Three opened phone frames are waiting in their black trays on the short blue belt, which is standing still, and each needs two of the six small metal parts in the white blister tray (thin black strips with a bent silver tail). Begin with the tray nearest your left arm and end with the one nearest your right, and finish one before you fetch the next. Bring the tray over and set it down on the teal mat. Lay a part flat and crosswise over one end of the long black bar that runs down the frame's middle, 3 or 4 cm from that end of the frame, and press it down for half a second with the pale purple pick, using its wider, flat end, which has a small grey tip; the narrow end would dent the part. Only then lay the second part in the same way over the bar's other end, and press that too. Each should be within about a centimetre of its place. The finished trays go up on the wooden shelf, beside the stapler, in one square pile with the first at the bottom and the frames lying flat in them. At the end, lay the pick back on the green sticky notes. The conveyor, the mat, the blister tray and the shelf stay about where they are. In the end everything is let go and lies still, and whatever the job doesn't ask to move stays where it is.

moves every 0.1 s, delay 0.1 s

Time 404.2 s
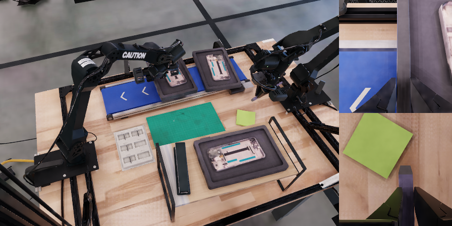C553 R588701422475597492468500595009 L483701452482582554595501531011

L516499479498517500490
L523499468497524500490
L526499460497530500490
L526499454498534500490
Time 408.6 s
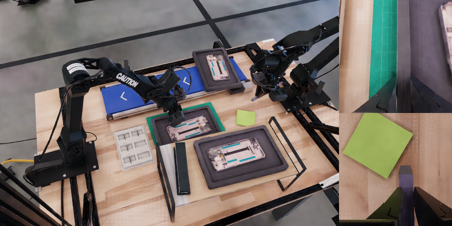C553 R588701422475597492468500595009 L513716414555582517529500404011

L500500500499500501513
L501499500500500500511
hold
L499497499
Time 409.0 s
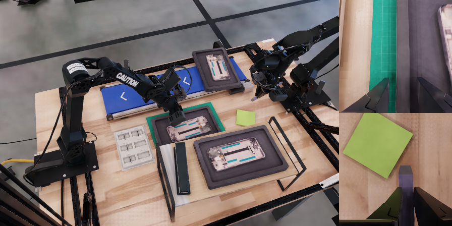C553 R588701422475597492468500595009 L513716414555582516528500404022

L499493500
L500488501
L500486501
L499486501
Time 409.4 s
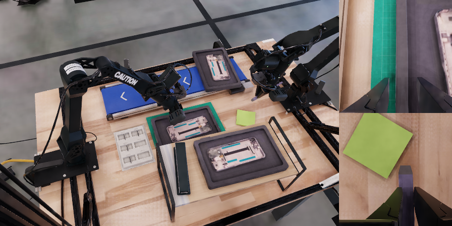C553 R588701422475597492468500595009 L513713414555582516528500404022

L500485500
L500484500
L500485500
L499488501
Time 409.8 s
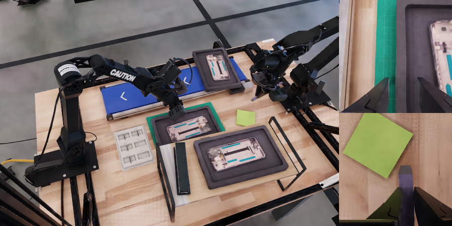C553 R588701422475597492468500595009 L513707414555582516528500404022

L499494501
hold
hold
hold
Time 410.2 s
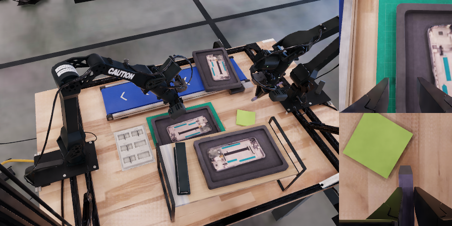C553 R588701422475597492468500595009 L513704414555582516529500404022

L499501499499499500500
L497501498498497500500
L493503496495494501500
L490505495492490502500
L487505493490487503500
L484507491488485504500
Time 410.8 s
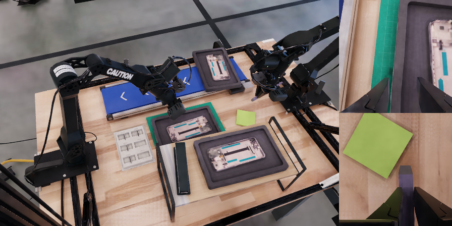C553 R588701422475597492468500595009 L510706413551584515538493408022

L481507490487482504500
L479508489487480505500
L476508488486477506500
L475507487486476506500
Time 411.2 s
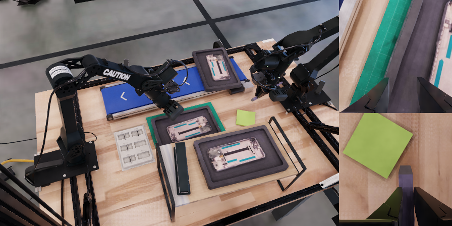C553 R588701422475597492468500595009 L503708409542590512561482423022

L474507487487475506500
L473507486487474507500
L472507486488473507500
L472505486489473508500
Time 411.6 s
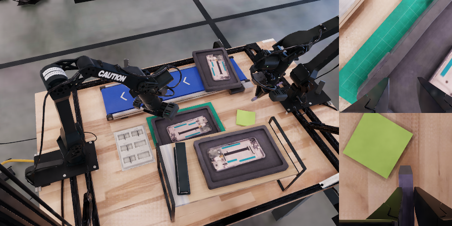C553 R588701422475597492468500595009 L492711404529595509586478453022

L472505485490473508500
L473503486491474508500
L473504487492475508500
L475502488494477507500
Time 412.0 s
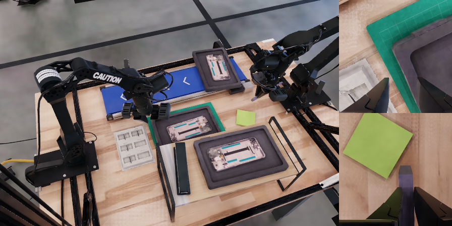C553 R588701422475597492468500595009 L481712398515599504598486490022

L477501489495478507500
L480501490496481506500
L483501492497484506500
L486501494498487505500
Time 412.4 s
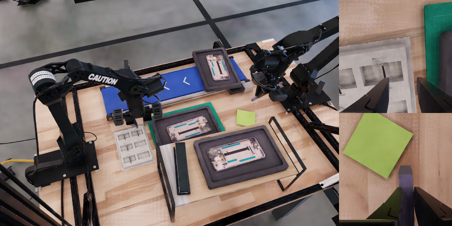C553 R588701422475597492468500595009 L472712394504600501598496519022

L490500495499490503500
L494501497499494502500
L497500499
hold
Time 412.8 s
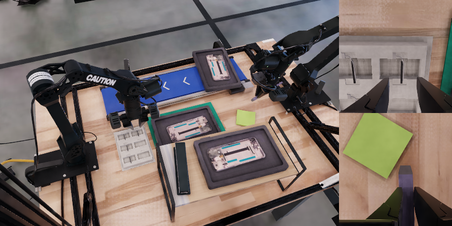C553 R588701422475597492468500595009 L468712392500600500595500531022

hold
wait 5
L500505500
L500509500
L500511500
